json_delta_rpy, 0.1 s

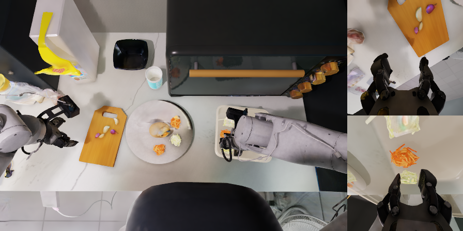R 324 -193 20, 0 10 -100, -19 -98 -10, 49. L 350 385 110, 15 -15 -98, -71 -70 0, 77. Camera 188 14 877, 29 0 -96, 1 -100 0

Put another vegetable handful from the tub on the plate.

{"right": {"position": {"x": 0.7, "y": 0.0, "z": -0.1}, "grip": 0.36}}
